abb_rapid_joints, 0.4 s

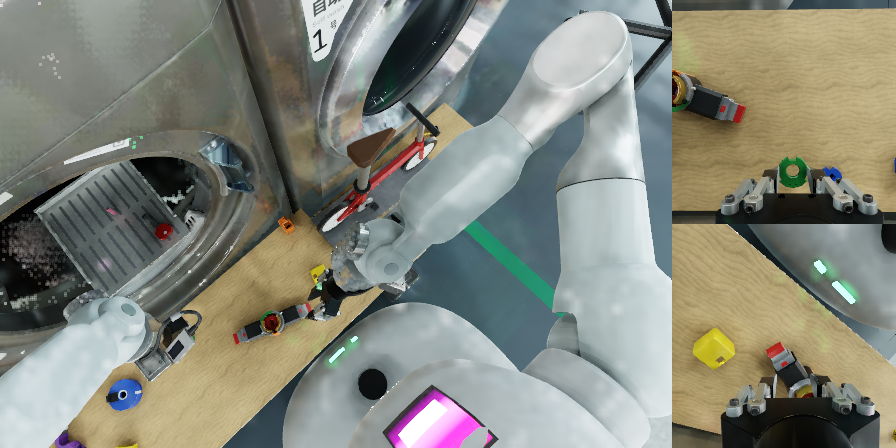R joints 36 46 -97 128 -60 17 -28, 307 -5 327, 15 48 -87, -68 69 26, 41. L joints -63 -72 140 -102 7 -25 15, 430 236 316, -1 0 -100, -4 100 0, 31. Camera 203 13 1180, 23 -20 -95, -66 -75 0
T_ROB_R: MoveAbsJ [35.7,46.1,-97.2,128.0,-59.7,17.3,-28.1], vmax, fine, tool0;
T_ROB_R: g_MoveTo 40.6;
T_ROB_L: MoveAbsJ [-63.2,-72.4,140.1,-102.2,7.4,-25.5,15.3], vmax, fine, tool0;
T_ROB_L: g_MoveTo 31.5;

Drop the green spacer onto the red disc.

T_ROB_R: MoveAbsJ [27.7,40.7,-88.3,126.9,-26.5,0.5,-37.9], vmax, fine, tool0;
T_ROB_R: g_MoveTo 40.5;
T_ROB_L: MoveAbsJ [-63.9,-74.5,133.0,-108.0,7.9,-23.1,20.3], vmax, fine, tool0;
T_ROB_L: g_MoveTo 16.8;
